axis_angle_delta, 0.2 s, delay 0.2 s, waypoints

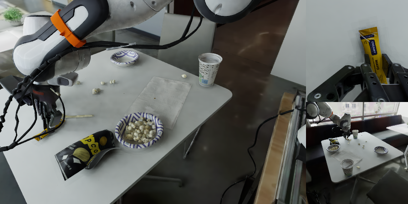R 720 374 18, 4 31 -95, 99 -11 1, 25. Camera 159 533 482, 48 -62 -62, -81 -59 -3

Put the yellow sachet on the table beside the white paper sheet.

position: -1.0 -1.6 5.9; rotation: 0.25 0.92 0.31 0.5; gripper: 0.0
